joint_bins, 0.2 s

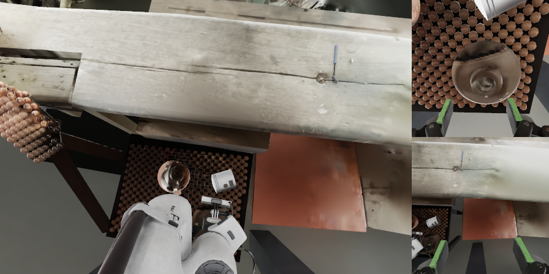R joints -4 -62 -7 -161 -3 126 -4, 346 -413 708, 46 -1 -89, -3 -100 0, 91. L joints -57 57 3 -128 33 183 -80, 212 -24 108, -1 3 -100, -11 -99 -3, 80. Camera 384 -21 800, 19 3 -98, 4 -100 -2

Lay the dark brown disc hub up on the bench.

128 128 128 128 128 128 128 255 128 128 128 128 128 128 128 223
